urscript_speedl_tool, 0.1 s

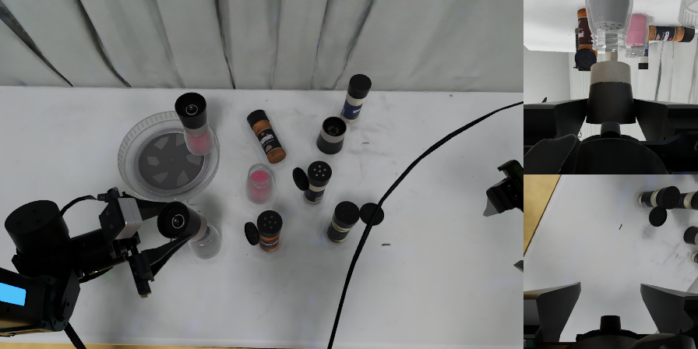R 294 472 142, -6 97 25, -49 -24 84, 68. L -128 572 198, 90 17 41, -42 0 91, 53. Camera 719, -1 90 44, 100 1 0

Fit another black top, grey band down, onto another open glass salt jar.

speedl(in_tool([0.000, 0.000, 0.000, 0.00, 0.00, 0.00]), a=5) # right
rq_move(46) # right
speedl(in_tool([0.004, 0.001, 0.000, 0.00, 0.00, 0.00]), a=5) # left
rq_move(158) # left
